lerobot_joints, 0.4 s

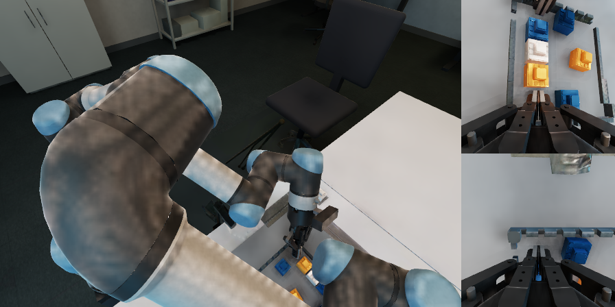R joints -236 -59 96 -120 -86 30, 463 -663 36, 0 14 -99, -100 -7 -1, 1. L joints -240 -28 50 -128 -119 16, 456 -517 30, -31 -45 -84, -92 -8 38, 1. Camera 185 -579 712, 35 54 -77, 84 -55 0
{"right_j1.pos": -236.2, "right_j2.pos": -59.5, "right_j3.pos": 96.2, "right_j4.pos": -120.1, "right_j5.pos": -85.8, "right_j6.pos": 29.5, "right_grip.pos": 1, "left_j1.pos": -240.4, "left_j2.pos": -27.9, "left_j3.pos": 50.1, "left_j4.pos": -127.8, "left_j5.pos": -119.1, "left_j6.pos": 16.2, "left_grip.pos": 2}

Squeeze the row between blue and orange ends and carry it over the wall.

{"right_j1.pos": -236.0, "right_j2.pos": -59.2, "right_j3.pos": 96.9, "right_j4.pos": -120.7, "right_j5.pos": -85.8, "right_j6.pos": 29.8, "right_grip.pos": 0, "left_j1.pos": -240.6, "left_j2.pos": -27.1, "left_j3.pos": 49.0, "left_j4.pos": -127.6, "left_j5.pos": -119.0, "left_j6.pos": 16.0, "left_grip.pos": 0}
